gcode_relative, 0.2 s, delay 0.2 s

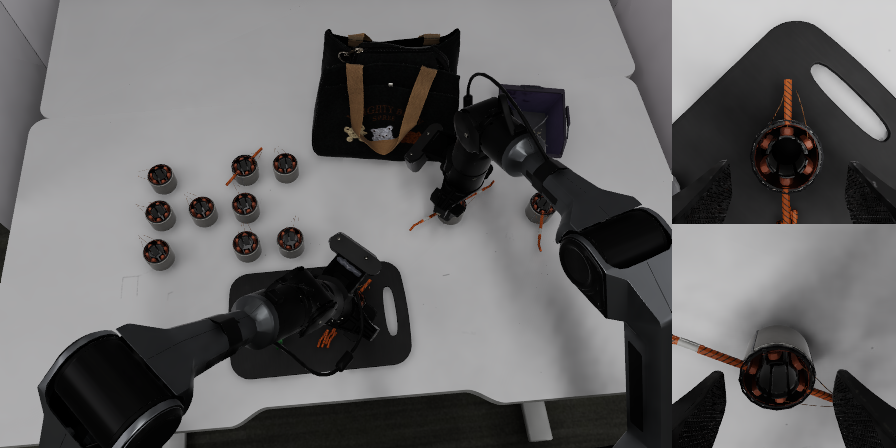R 439 -165 54, 1 0 -100, 75 -66 0, 62. L 268 32 65, 26 -26 -93, -69 -72 0, 63. Camera -3 56 897, 44 -2 -90, -7 -100 -1

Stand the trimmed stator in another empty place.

T1 G91 G1 X-1.1 Y-0.8 Z0.0 A-0.2 B0.5 C7.9 S62.7
T2 G91 G1 X1.3 Y-1.5 Z-5.6 A0.3 B-0.3 C0.5 S62.9
